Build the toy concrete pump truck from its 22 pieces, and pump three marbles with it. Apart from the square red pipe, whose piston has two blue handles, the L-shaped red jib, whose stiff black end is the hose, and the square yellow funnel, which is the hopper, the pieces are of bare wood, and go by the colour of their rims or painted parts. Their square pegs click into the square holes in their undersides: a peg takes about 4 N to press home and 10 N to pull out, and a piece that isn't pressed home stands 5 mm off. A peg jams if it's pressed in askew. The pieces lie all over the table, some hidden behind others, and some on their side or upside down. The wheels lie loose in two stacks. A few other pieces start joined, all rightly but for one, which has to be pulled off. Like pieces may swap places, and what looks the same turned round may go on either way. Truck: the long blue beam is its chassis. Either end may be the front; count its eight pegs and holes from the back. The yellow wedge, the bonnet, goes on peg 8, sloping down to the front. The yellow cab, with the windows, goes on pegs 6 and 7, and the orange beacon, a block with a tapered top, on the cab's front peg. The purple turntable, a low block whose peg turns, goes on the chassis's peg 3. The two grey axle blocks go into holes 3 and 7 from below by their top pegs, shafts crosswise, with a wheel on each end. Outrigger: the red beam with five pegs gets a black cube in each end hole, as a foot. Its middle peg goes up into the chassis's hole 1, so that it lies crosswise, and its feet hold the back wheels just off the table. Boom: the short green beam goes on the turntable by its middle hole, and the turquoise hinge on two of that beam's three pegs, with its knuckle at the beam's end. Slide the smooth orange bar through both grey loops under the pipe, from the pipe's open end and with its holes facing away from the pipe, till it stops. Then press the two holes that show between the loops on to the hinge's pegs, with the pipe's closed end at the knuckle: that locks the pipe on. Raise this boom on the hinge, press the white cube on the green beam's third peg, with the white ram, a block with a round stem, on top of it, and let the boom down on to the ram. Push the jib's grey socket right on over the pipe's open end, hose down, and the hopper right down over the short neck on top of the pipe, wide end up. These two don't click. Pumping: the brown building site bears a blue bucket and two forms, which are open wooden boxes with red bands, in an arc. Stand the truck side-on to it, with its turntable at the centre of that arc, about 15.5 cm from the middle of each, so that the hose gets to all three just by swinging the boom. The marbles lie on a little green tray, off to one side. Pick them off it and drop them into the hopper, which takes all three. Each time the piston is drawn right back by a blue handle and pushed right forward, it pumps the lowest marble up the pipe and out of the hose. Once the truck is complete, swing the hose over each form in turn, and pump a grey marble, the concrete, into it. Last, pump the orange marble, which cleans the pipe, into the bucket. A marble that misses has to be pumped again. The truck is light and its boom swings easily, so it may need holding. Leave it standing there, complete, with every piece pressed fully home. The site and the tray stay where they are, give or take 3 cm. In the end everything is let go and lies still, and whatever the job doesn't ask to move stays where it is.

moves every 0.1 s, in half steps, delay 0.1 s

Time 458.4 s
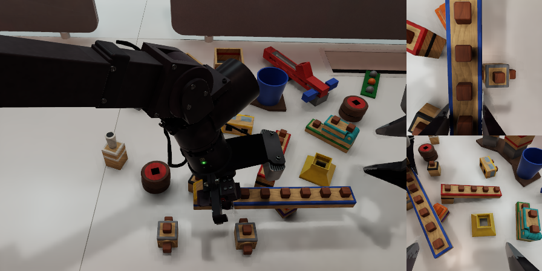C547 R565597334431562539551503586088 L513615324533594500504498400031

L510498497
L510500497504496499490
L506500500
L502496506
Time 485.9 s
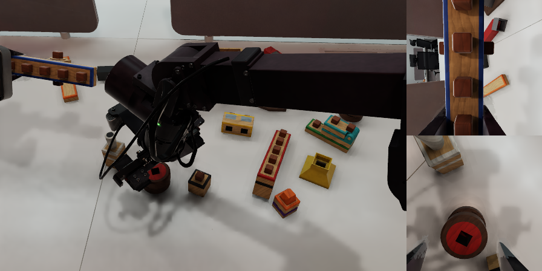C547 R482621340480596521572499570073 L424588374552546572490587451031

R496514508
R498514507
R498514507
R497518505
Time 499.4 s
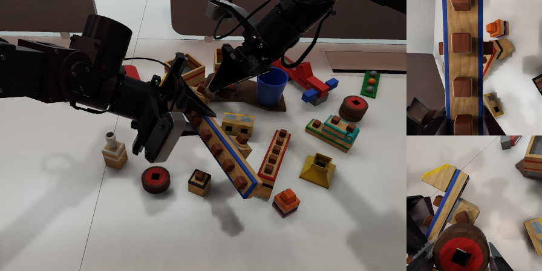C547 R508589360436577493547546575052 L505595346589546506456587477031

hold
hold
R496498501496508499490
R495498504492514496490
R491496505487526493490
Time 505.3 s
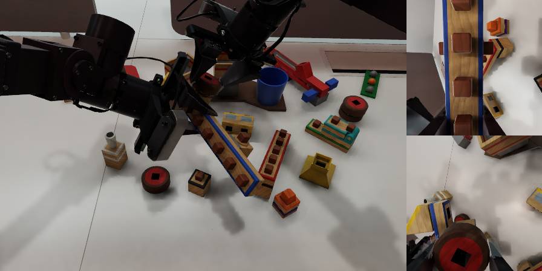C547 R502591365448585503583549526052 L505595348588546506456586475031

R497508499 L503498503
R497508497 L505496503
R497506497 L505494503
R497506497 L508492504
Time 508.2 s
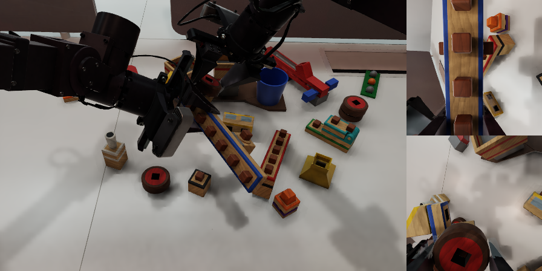C547 R502593366447585505583550526052 L506596349588548507455586475031

R491512492490496507490 L502500499
R489514493493496504490
R489516493495498504490 L503502501
R489518493495498504490 L503502503
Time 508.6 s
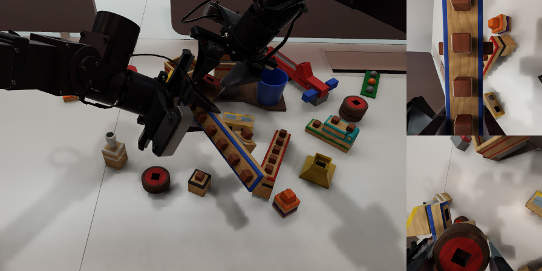C547 R502593366445584502581553525052 L506596349588547506455586474031

R488516495 L504500505
R488514495 L504496505
R488514495 L506494505
R488516495 L506496506
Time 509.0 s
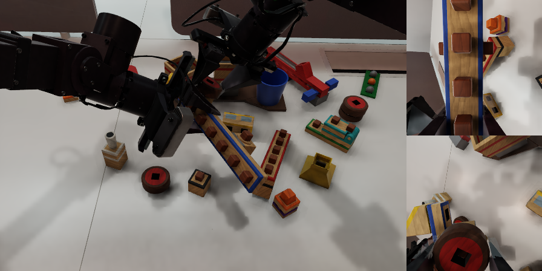C547 R502594366445583502581553525052 L506596349588548505455585473031

R488514495 L506494506
R488512495 L506492505
R488512495 L506492505
R487512493 L506492505
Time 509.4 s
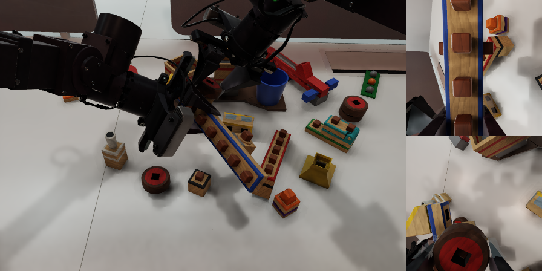C547 R502594366445583502581553525052 L507597349588548505455585473031

R487512493 L506492505
R487512493 L506492505
R487512493 L506492505
R487512493 L506492505
R487512493 L506492505
R487512493 L506492505
R487512493 L506494505
R487512493 L506492505
R492508496 L499492498
R495504497498498501490 L493492490
R497502499 L487494485
R503502503501500497490 L484498482
R507508508501502496518 L487502485
R512512511502504493518 L493504490
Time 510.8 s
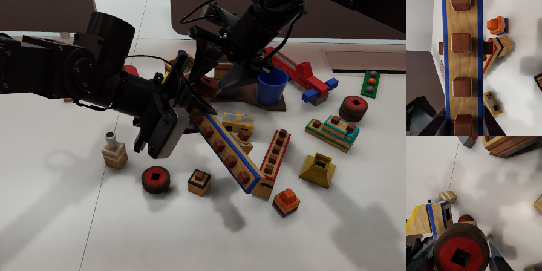C547 R501592364442582500579556526054 L505594348588546507456587476031

R512514513502506493514 L494508494
R511512513503504495500 L491520497494496506490
R508512512503504495500 L490520495494496506490
R508512512505504494500 L490520495494496506490
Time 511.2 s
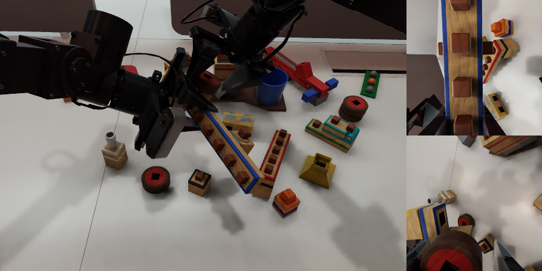C547 R501593364442582500579556525068 L505593347589544506458588479031

R508510512505504494500 L491518497494496506490
R508506512503504495500 L492516501494494506490
R509504510 L494514500495496506490
R521480512 L494512502495496506490
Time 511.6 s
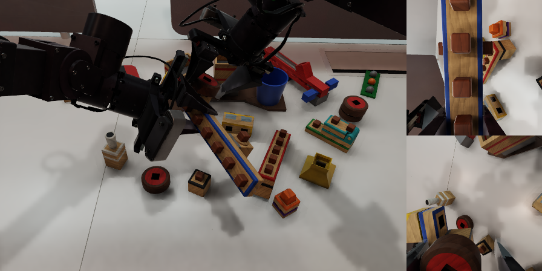C547 R501594365443582501580555526068 L505594346589545505458588478031

R535456518 L494510502497496505490
R560458519504498492500 L492512502495494504490
R574470510503494489500 L492514502495494504490
R571480500501490489500 L493512504497496505490
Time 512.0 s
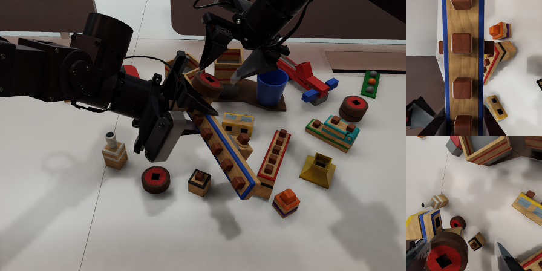C547 R514589371451587504585546525068 L505594346589545506457587477031

R565488494503488489500 L499506503
R565496494505488488500 L499504503
R567496493505488488500 L501504502
R537488492505490496500
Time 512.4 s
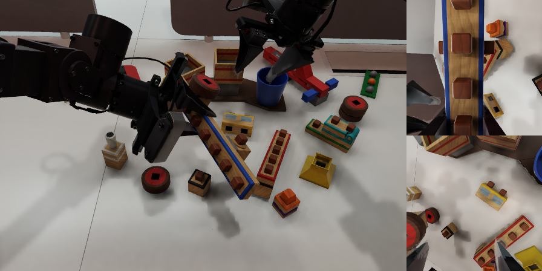C547 R527591371461592504588536530068 L505594346589546506456587477031

R539490492505490494500
R548492493506488492500
R566496498507490487500
R541492496505492494500
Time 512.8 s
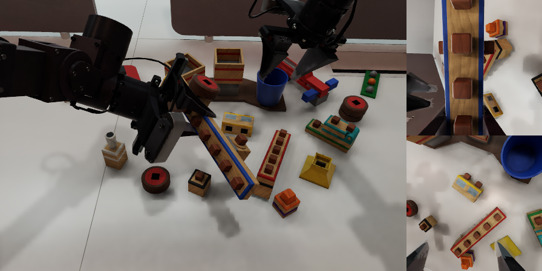C547 R538592371471595505590526534068 L505595346588546506456587477031

R538492494505490494500
R549494495504488492500
R566496498507490489500
R541494496505492494500
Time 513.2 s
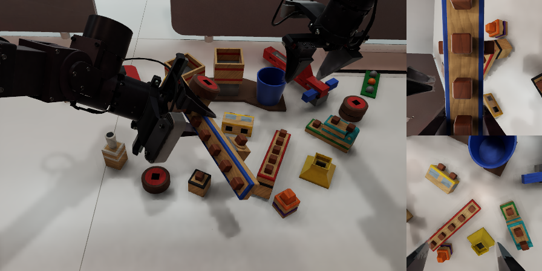C547 R550594371480598505591516538068 L505595346588546506456587477031

R534494502505490496500
R545500503506490494500
R564502505507490489500
R537494503507492496500
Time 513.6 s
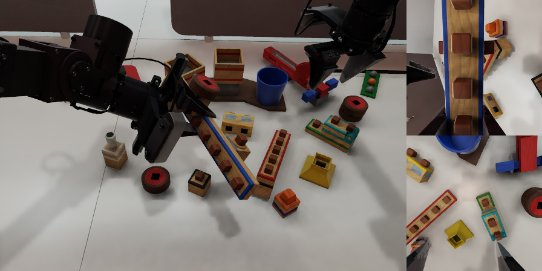C547 R562597372489599507590507542068 L505595346588546506456587477031

R528502510506492498500
R535514516506492498500
R553524523505494496500
R530514516504494501500
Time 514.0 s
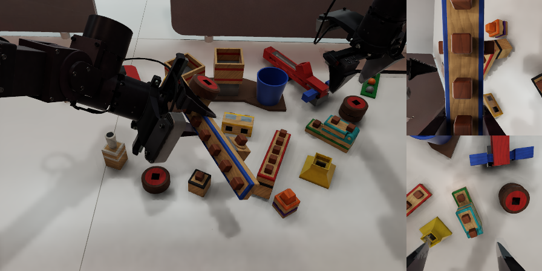C547 R571600375495599509589500545068 L505595346588546506456587477031

R517522520504494505500
R518534530502494508500
R526540536502496508500
R514524525502496508500
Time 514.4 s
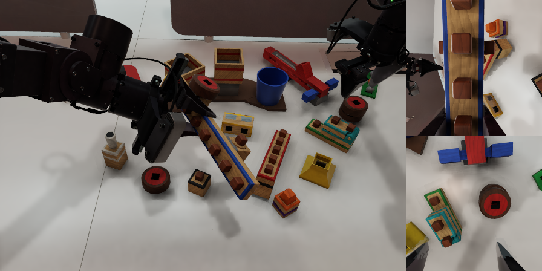C547 R579608379497600509589498545068 L505595346588546506456587477031

R503514522503496510500
R501514523503496510500
R502518520503498510500
R499512517503498510500
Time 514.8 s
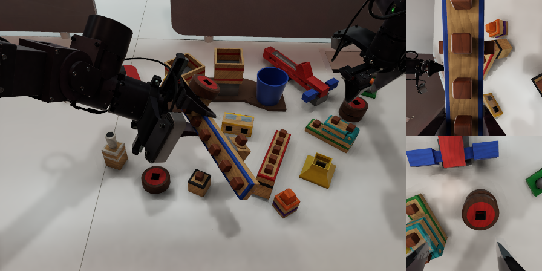C547 R583613383498600509589498546068 L505595346588546506456587477031

R495506516503496510500
R492504513501496510500
R491502511503496510500
R493500511503498510500
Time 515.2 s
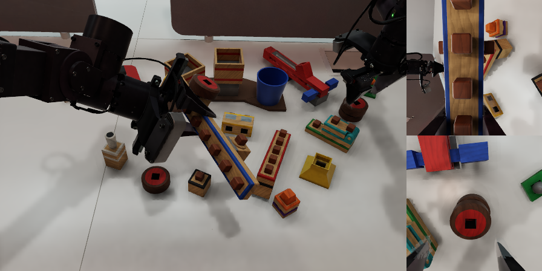C547 R584615385497600509589498546068 L505595346588546506456587477031

R493502511503498510500
R493504511501498510500
R488498508501496510500
R485492505503496510500
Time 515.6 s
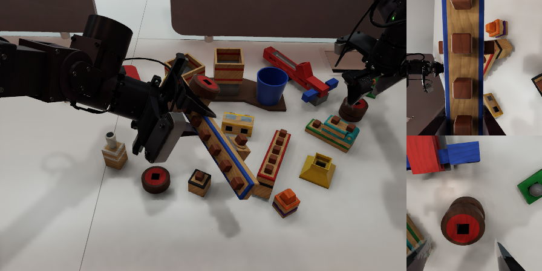C547 R586618386497600509589498546068 L505595346588546506456587477031

R484490501503498510500
R484490503503498510500
R484488503503498510500
R484486503503498510500
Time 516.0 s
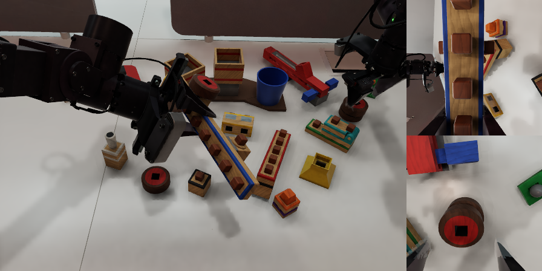C547 R585618386496600509589499546068 L505595346588546506456587477031

R488488502502498506500
R494490500
R496494499
R497498499
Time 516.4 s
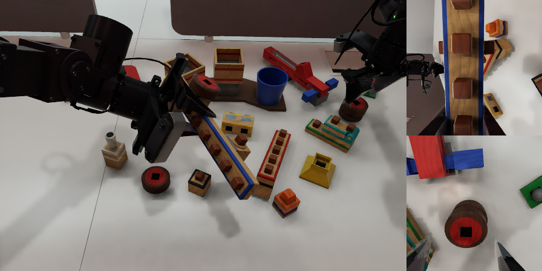C547 R584617387494599510588501547068 L505595346588546506456587477031

hold
hold
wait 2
R499514503
R499526504
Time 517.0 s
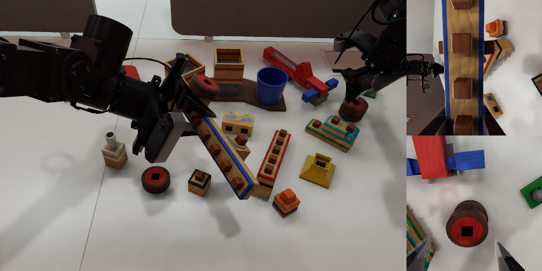C547 R584617387494599510588501547068 L505595346588546506456587477031

R500530506
R501530508
R500528506
R501524504
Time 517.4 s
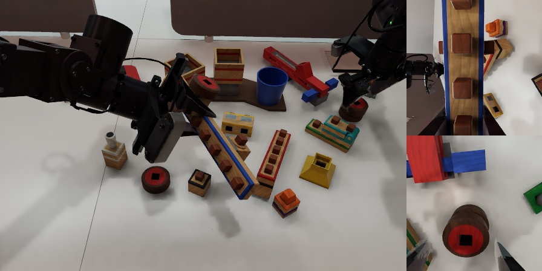C547 R584621387494599511588501547068 L505595346588546506456587477031

R501522504
R499522504
R499524504
R501520502
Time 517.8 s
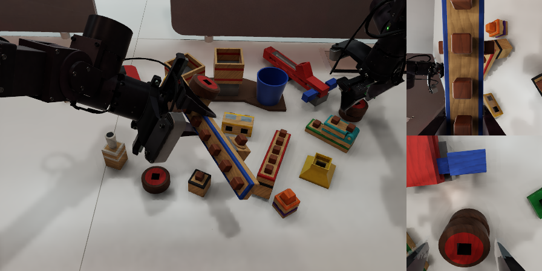C547 R584623388494599511588501547068 L505595346588546506456587477031

R501516502498500501460
R501512502498500501460
R501510502500500500460
R501508502500500500460
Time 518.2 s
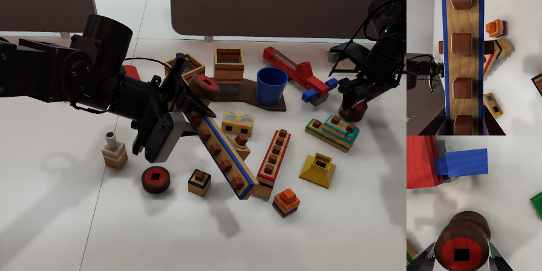C547 R584624388494599510588501547051 L505595346588546506456587477031

R501508502500500500460
R501508502500500500460
R501508502
R501506502
R501506502
R501506502
R501506502
R501506502
R501506502
R501506502
R499480496
R496452489
R475422468495500506490
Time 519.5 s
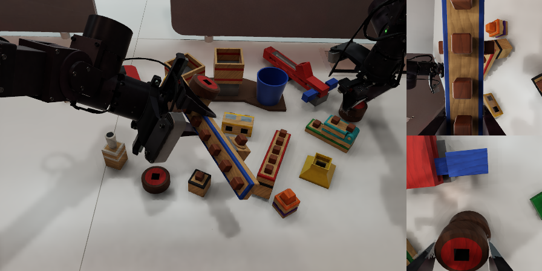C547 R584623387493599510588501547051 L505595346588546506456587477031

R456398453495500510490
R433402440491500518490
R422418432488502523490
R416428428486502523490
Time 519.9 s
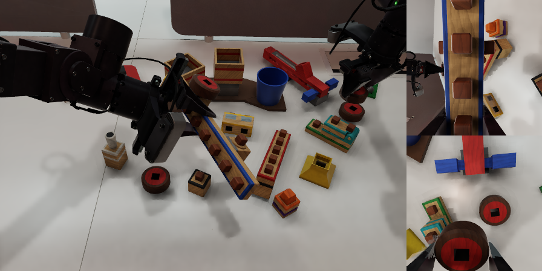C547 R571604377482598505587513548051 L505595346588546506456587477031

R416428428486502523490
R416428428484502524490
R418428427484502524490
R418428427484502524490
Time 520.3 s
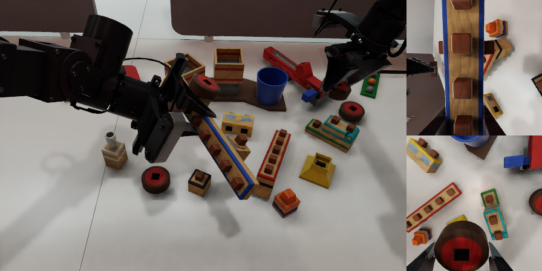C547 R557594367470595498584528547051 L505595346588546506456587477031

R416426428485502526490
R428436437488502521490
R438446444489502518490
R446452450490502516490
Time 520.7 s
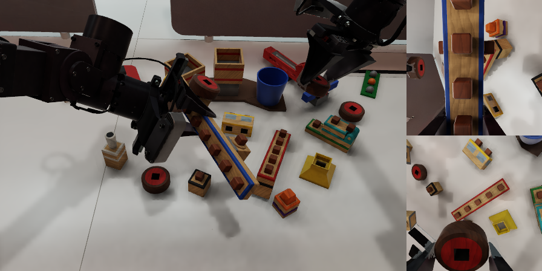C547 R542583356458590491579542545051 L505595346588546506456587477031

R466466465493502511490
R463478462494502508490
R451486453494502508490
R437486447495502510490
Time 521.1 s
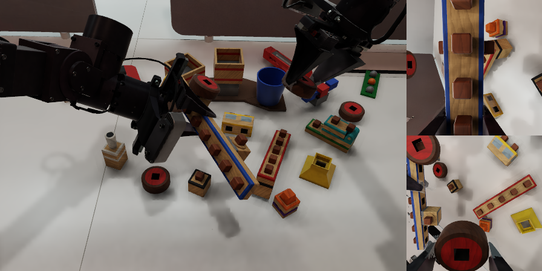C547 R534580349453587488577547543051 L505595346588546506456587477031

R458486467496502508490
R466500471
R466512467
R462512466
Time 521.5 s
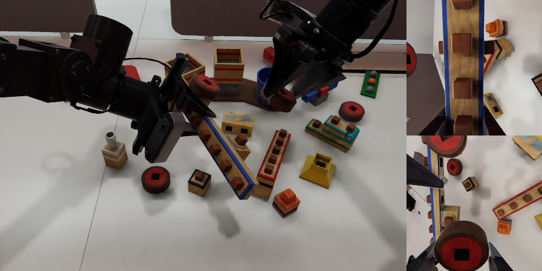C547 R526581342451586486575551542051 L505595346588546506456587477031

R472506477
R478506484
R483506486
R488506487
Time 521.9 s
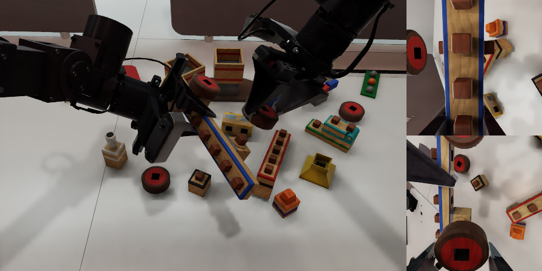C547 R520584338450586486575551542051 L505595346588546506456587477031

R491504490
R491502490
R496498495
R499498496
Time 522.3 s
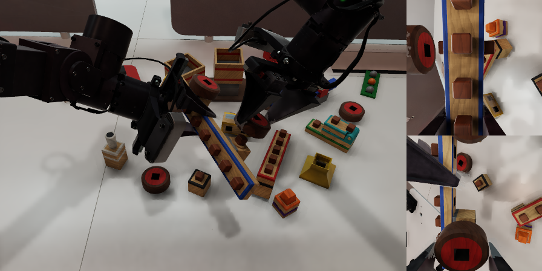C547 R518585336450586486575551542051 L505595346588546506456587477031

R497502497
R496506493
R496502495
R499496498
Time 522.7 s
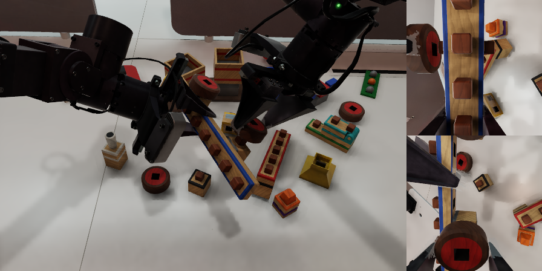C547 R517587335450586486576551541051 L505595346588546506456587477031

R502492499
R504492499
R504494499
R502496499
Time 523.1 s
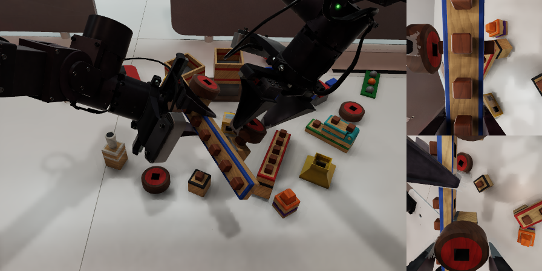C547 R517587335450586487576550542051 L505595346588546506456587477031

R502498499
hold
hold
hold
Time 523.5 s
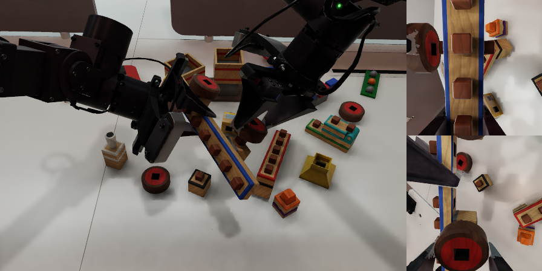C547 R518587335450586487576550541051 L505595346588546506456587477031

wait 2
R500500500500502500490
R500502500498504501490
R500504500 L501500502
R498508501496504501490 L503500501
R498506501 L503500501
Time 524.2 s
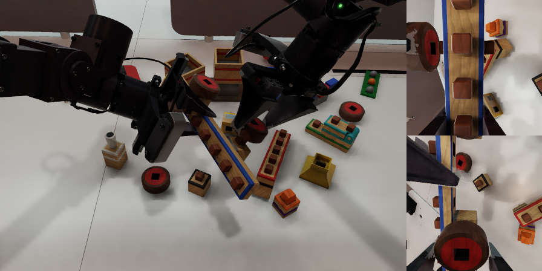C547 R518587335450586487577550539051 L505595347588546506456587477031

R498506501 L501500504
R498506501 L501500504
R496504501 L503500503
R496504501 L503498503
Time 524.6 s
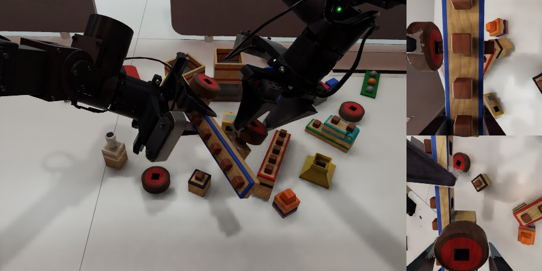C547 R518588335450586487577550539051 L505595347588546506456587477031

R496506501
R496508501 L503500501
R496508499 L503502501
R497506499
